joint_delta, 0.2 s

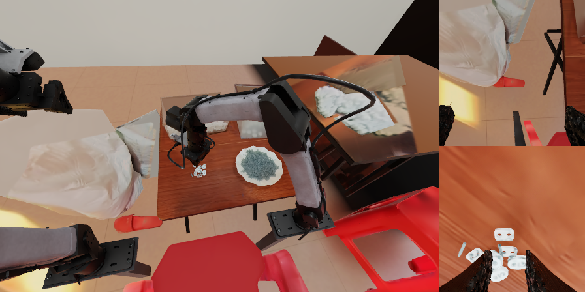R joints 49 125 96 -61 0 4, 269 5 32, -1 0 -100, 71 -71 0, 30. L joints 11 77 98 -85 7 11, 273 347 306, 44 -2 -90, -3 -100 1, 94. Camera -104 28 577, 62 -17 -77, -19 -98 7

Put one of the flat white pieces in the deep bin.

R500502512523497490499
